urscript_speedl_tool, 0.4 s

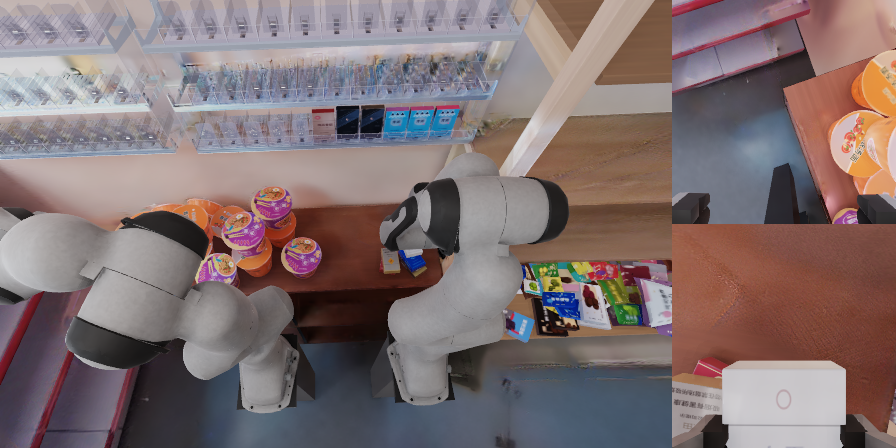R 236 1006 545, 1 100 0, 98 -1 22, 49. L -704 759 335, 0 100 0, 31 0 95, 78. Camera 1104, -2 85 52, 100 2 0

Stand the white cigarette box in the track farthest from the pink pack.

speedl(in_tool([0.080, -0.085, -0.188, -0.96, -0.08, -0.12]), a=5) # right
rq_move(96) # right
speedl(in_tool([0.000, 0.000, 0.000, 0.00, 0.00, 0.00]), a=5) # left
rq_move(0) # left
